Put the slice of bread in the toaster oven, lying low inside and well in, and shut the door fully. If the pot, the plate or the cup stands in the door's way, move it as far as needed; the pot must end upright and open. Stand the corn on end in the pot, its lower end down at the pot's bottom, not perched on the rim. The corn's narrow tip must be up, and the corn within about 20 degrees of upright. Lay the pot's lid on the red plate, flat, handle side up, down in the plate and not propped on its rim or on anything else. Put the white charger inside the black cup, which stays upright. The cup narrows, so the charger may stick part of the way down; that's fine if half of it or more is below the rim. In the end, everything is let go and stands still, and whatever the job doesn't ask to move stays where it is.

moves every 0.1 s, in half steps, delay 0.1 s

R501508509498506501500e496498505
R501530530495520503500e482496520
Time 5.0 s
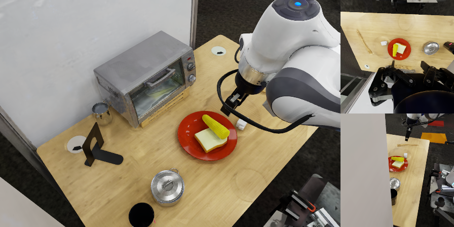C552 R543637367497597522430514430088e635570274

R507564563489540509500e463492543
R516604602484564512500e441492572
R531646630479586515500e424494599
R548680648474604515500e413500624
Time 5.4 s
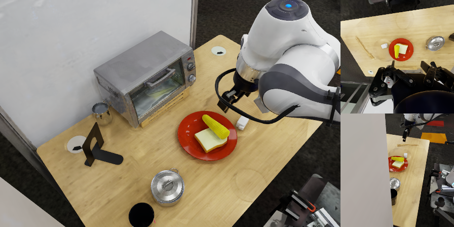C552 R546648378497598518414507449088e630569281

R569704655473618514500e412512641
R587716651477624512500e418524651
R602714637479626508500e429534651
R610702618482620506500e440542642
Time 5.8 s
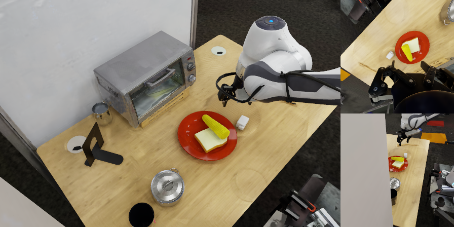C552 R562683402499600505401499514088e619572302

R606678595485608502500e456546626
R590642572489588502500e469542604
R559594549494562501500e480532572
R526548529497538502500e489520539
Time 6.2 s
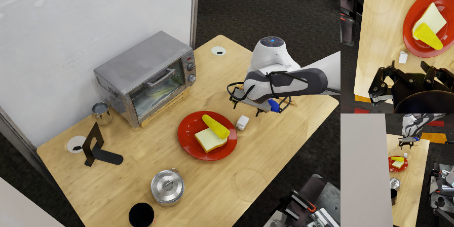C552 R576704412501600500414501551088e614576315

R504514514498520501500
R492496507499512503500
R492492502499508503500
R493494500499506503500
